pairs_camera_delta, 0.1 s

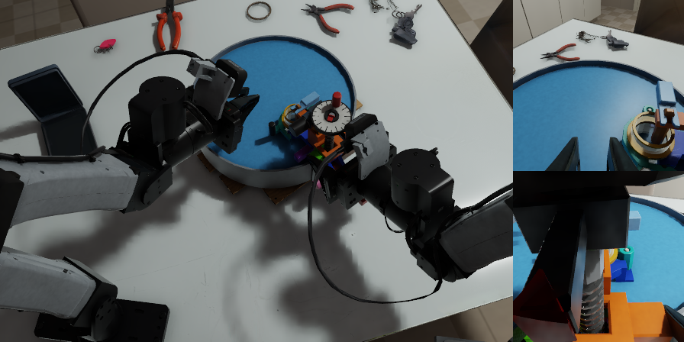R 121 -36 734, -55 -55 63, 81 -55 22, 76. L -15 -117 732, 65 -50 57, 74 57 -35, 19. Camera 737, -7 -47 -88

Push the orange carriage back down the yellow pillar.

R: position x=+3 y=+1 z=+0 rotation rx=+0.4 ry=+0.2 rz=+0.4 grip=+21 | L: rotation rx=+0.1 ry=+0.0 rz=+0.0 grip=-1
